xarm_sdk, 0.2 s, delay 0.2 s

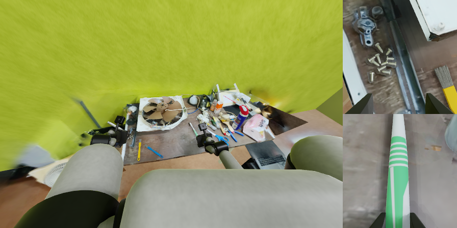R 502 -127 13, 68 23 -70, 31 -95 -1, 15. L 457 339 112, 63 -14 -77, -21 -98 0, 34. Base. Camera 63 59 702, 69 1 -72, 1 -100 0
right.set_servo_cartesian([501.7, -127.0, 13.1, -179.2, -45.9, 17.7])
right.set_gripper_position(140)
left.set_servo_cartesian([456.6, 338.8, 111.9, 179.8, -39.9, -12.0])
left.set_gripper_position(321)
base.move(0.0, 0.0, 0.0)

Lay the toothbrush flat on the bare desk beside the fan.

right.set_servo_cartesian([486.2, -113.5, 53.5, -180.0, -46.8, 21.1])
right.set_gripper_position(0)
left.set_servo_cartesian([456.6, 338.9, 111.9, 179.8, -39.9, -12.0])
left.set_gripper_position(328)
